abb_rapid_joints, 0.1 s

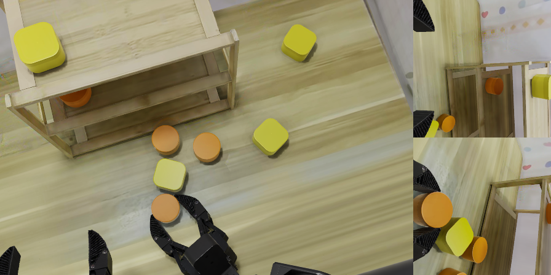R joints 12 -8 55 -71 -8 -12 -34, 256 65 24, 82 29 -50, 34 -94 0, 50. L joints 59 12 5 -144 8 26 -3, 263 225 216, 80 -14 -58, -17 -99 1, 105. Camera 160 28 979, 20 -8 -98, -37 -93 0
T_ROB_R: MoveAbsJ [12.3,-8.4,54.7,-70.5,-8.1,-12.3,-33.7], vmax, fine, tool0;
T_ROB_R: g_MoveTo 50.2;
T_ROB_L: MoveAbsJ [58.9,12.3,4.7,-144.3,8.1,25.7,-2.5], vmax, fine, tool0;
T_ROB_L: g_MoveTo 105.2;

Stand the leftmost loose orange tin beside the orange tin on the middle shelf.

T_ROB_R: MoveAbsJ [13.0,-9.2,54.9,-72.8,-8.0,-11.1,-34.1], vmax, fine, tool0;
T_ROB_R: g_MoveTo 7.8;
